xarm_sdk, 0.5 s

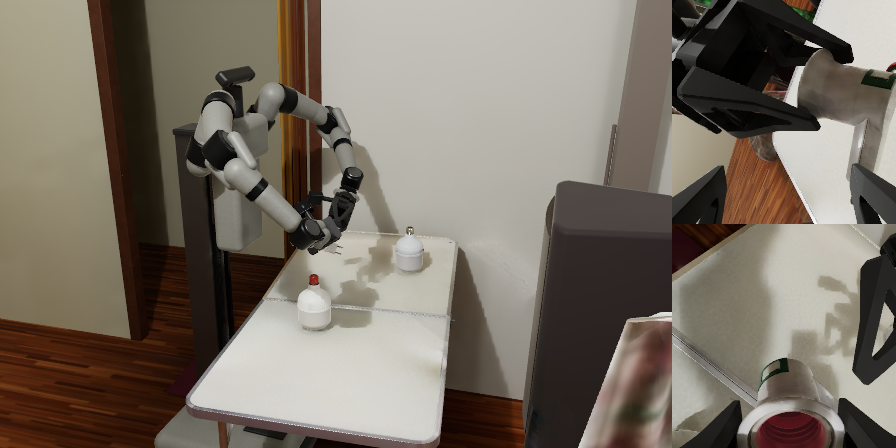R 307 -112 259, -33 79 -52, 69 58 43, 46. L 334 -56 286, 11 -94 -34, -36 28 -89, 60. Camera 922 -1650 914, -32 88 -34, 94 35 0
right.set_servo_cartesian([306.7, -111.8, 258.9, 140.1, -47.4, 161.7])
right.set_gripper_position(432)
left.set_servo_cartesian([334.3, -55.8, 286.3, -110.7, -18.1, -166.7])
left.set_gripper_position(562)

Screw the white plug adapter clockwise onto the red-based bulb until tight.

right.set_servo_cartesian([314.6, -87.3, 248.1, 124.6, -59.0, 169.4])
right.set_gripper_position(0)
left.set_servo_cartesian([345.0, -37.5, 279.4, -108.1, -28.6, -165.3])
left.set_gripper_position(566)
